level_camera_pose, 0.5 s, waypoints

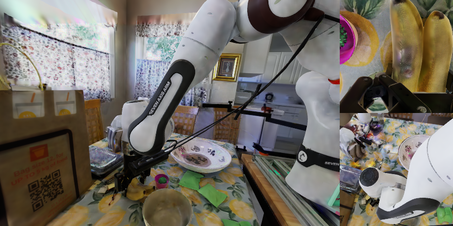R -110 407 450, -1 100 0, -68 0 -73, 70. Camera 414, 2 20 98, 100 -8 0
R473602362499600500432500427070

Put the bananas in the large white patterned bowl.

R474586363500600500431500428070
